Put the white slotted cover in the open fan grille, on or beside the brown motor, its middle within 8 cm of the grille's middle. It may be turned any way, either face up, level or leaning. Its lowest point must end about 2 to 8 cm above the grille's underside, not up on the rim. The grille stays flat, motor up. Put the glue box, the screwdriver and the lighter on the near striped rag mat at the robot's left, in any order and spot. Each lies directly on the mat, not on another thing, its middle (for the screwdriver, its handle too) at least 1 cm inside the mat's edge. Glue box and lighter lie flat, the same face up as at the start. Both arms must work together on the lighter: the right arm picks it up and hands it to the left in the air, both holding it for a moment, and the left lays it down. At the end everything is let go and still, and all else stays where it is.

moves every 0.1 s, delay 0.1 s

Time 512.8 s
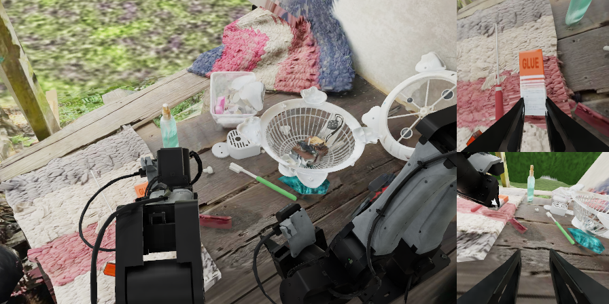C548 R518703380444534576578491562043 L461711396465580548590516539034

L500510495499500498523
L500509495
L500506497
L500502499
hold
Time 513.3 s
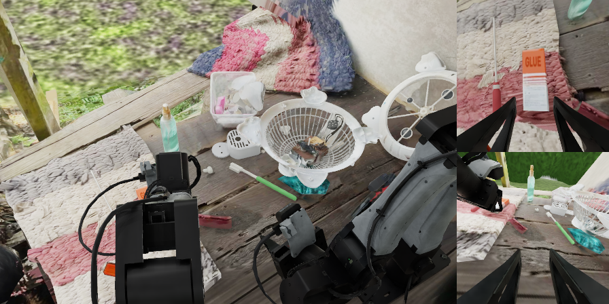C548 R518703380444534576578491562043 L461713395466581547591515539058

hold
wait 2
L500490499
L500479500
L506472507500506500500
L511466516503511500500
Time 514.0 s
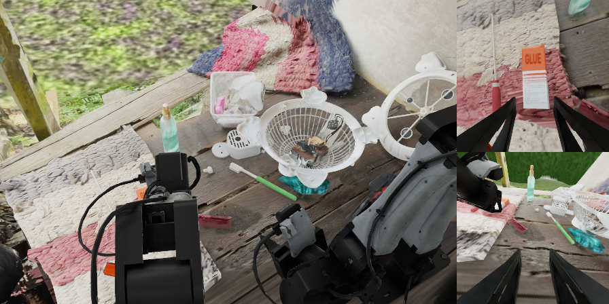C548 R518703380444534576578491562043 L461712394467582546591515538058

L518473525504518499507
L524484528504523498507
L527491531504527497508
L529494536504529497500
L531493539506530497506
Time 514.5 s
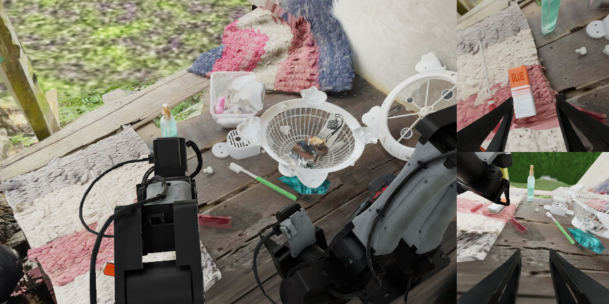C548 R518703380444534576578491562043 L467708403482582555598512515068

L532490542507531497500
L533489541508531497507
L533489541509531497505
L534490540509531496507
L534490539508531496505
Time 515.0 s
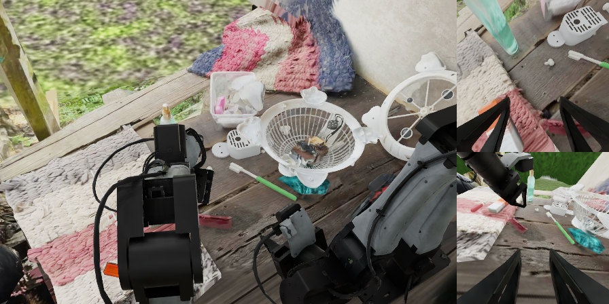C548 R518703380444534576578491562043 L476709415503580560598508485077

L534489539508531496507
L535489537508532496500
L535491533507532496506
L534494528505530496500
L528496517503524496500
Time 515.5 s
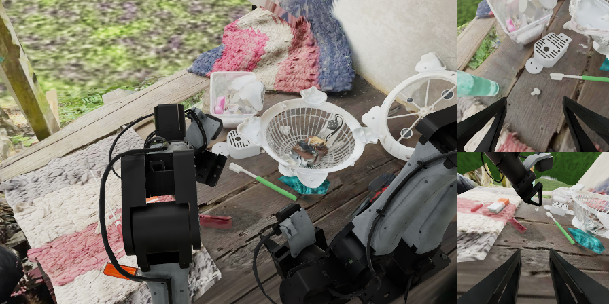C548 R518703380444534576578491562043 L486708431530573561586508450088

L525496513502521496505
L523496510501518496505
L522496511501517496500
L520497508501515497500
L519497505500513497500
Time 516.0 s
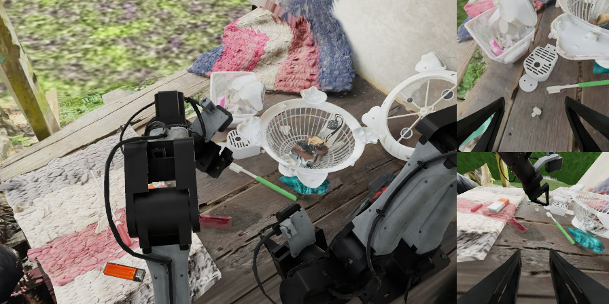C548 R518703380444534576578491562043 L491708437541571557576508435093

L518497504500512497500
L518497505500511497500
L518497505500511497500
L518498504500511497500
L516497502499509497500
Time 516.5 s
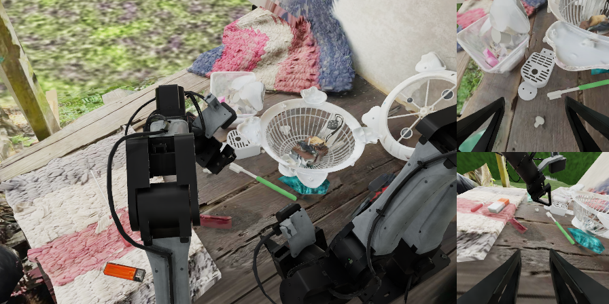C548 R518703380444534576578491562044 L493708440548570553568508427093

L514497500499507497500
L513497498499505497500
L512497498499504497500
L511497498499504497500
L511497499499504497500
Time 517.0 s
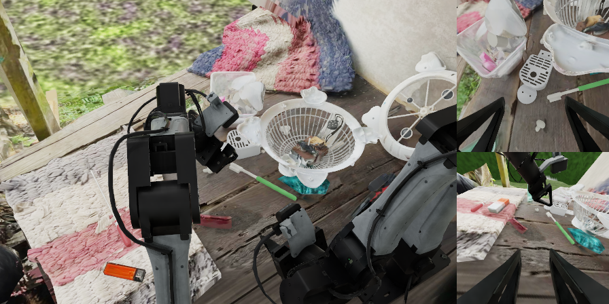C548 R518703380444534576578491562044 L494708440550570551566508425093

L509497499499503497500
L506498500
L503499499
hold
hold
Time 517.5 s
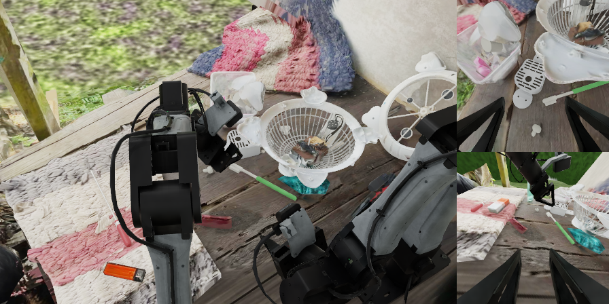C548 R518703380444534576578491562044 L497707440553569549564506423093

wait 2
L501503503500500500505
L503506506500500501505
L507511510499500501500
L509513513
L507511511
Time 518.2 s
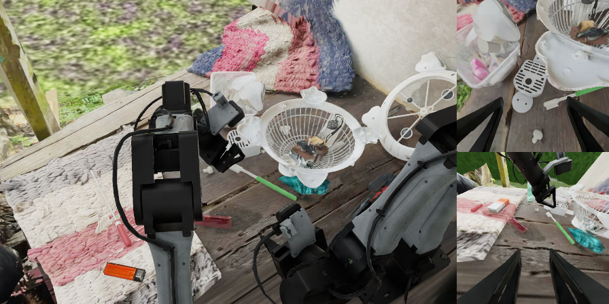C548 R518703380444534576578491562044 L499709442554569548563505422097

L504510509499499501500
L502508509
L501507510499498501500
L501507508
L500507506
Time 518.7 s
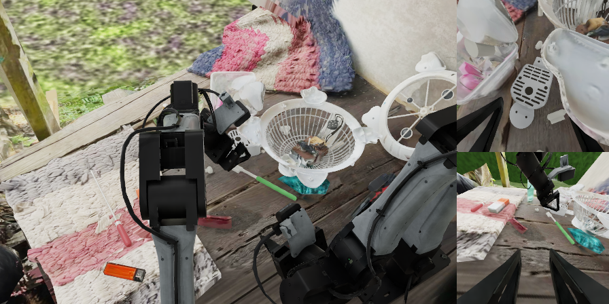C548 R518703380444534576578491562044 L502713446555569547562504421097

L500507505498498502500
L500507505498498502500
L500507505498498502500
L499507504498498502500
L498506502499498502500
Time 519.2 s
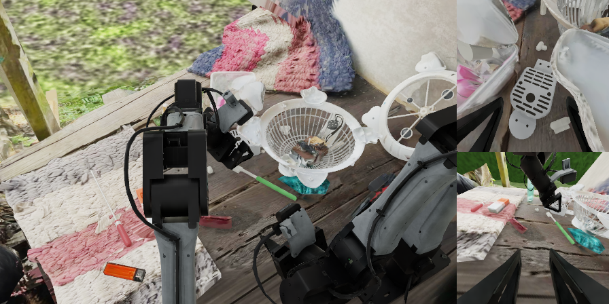C548 R518703380444534576578491562044 L503715448556569546561503421097

L496505501499498502500
L496504501499498502500
L496504501499498502500
L496503501499498502500
L496503501499498502500
L497502501
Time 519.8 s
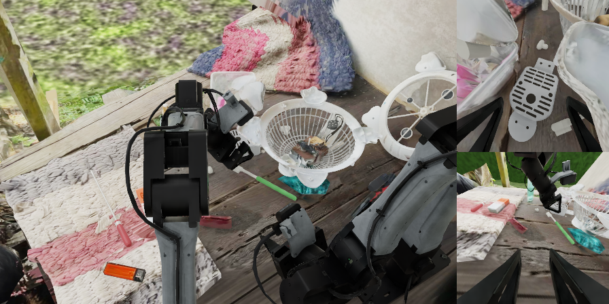C548 R518703380444534576578491562044 L503715448555570546561503421097

L498501501
hold
hold
hold
hold
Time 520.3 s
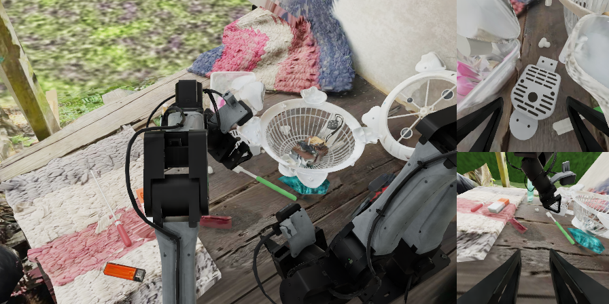C548 R518703380444534576578491562044 L502716448554571546562503422097

L500500500500500500460
L500500500500500500460
L500500500500500500472
L501499500501500500485
L500500500501500500485
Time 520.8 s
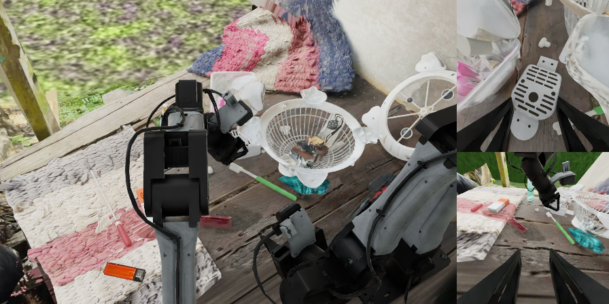C548 R518703380444534576578491562044 L502716448554571546563503422066

L500500500500500500485
L498497498
L496493497501500500490
L490485493502501500490
L485476489503501500490
L483469486504502500490
L481463485505502500490
L487464491506502499490
L495470494505502498490
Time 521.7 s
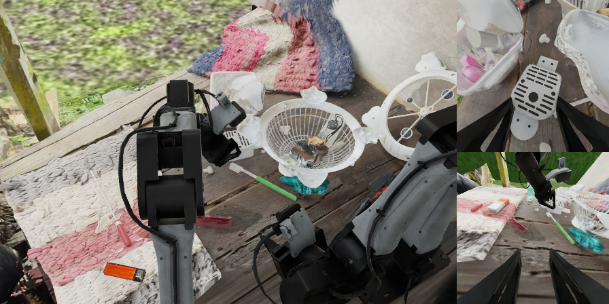C548 R518703380444534576578491562044 L498713445552572547563504423065

L500478495504503498490
L502483495503503498490
L502483495503503498490
L502483495503503498490
L501484497503502498490
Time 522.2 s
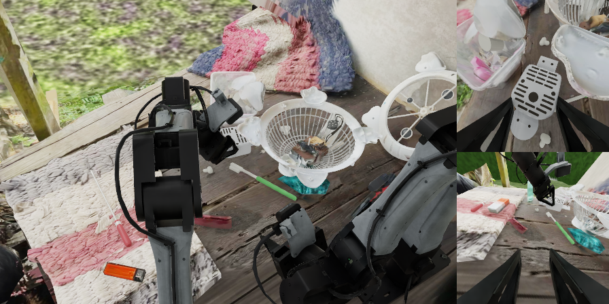C548 R518703380444534576578491562044 L497710444553570547562505422065

L500486499503501499490
L499492500
hold
L499503500
L499503500
